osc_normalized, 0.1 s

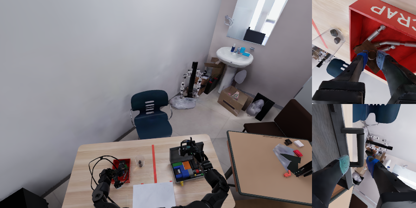R 481 -247 220, 79 11 -60, 59 9 80, 30. L 369 257 64, 35 -33 -88, -17 90 -41, 15. Camera -103 26 1256, 70 -5 -71, -8 -100 -1

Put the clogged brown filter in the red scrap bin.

[0.033, -0.006, -0.011, 0.005, -0.006, -0.006, 0.38, -0.003, -0.008, -0.004, -0.001, -0.001, -0.009, 0.26]
